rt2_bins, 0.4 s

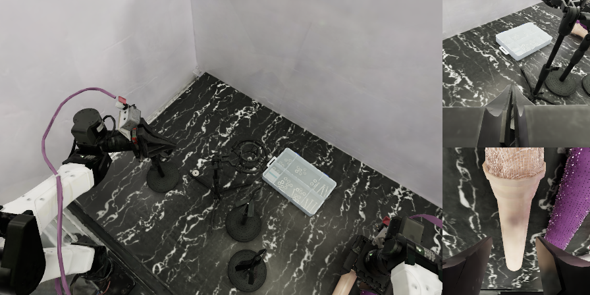R 408 -258 57, 7 1 -100, 1 -100 -1, 52. L 351 318 232, 70 -71 -2, -70 -70 11, 0. Camera 149 -3 853, 39 29 -87, 61 -79 0

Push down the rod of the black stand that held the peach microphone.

0 128 137 168 128 90 127 108 129 128 131 138 111 128 255
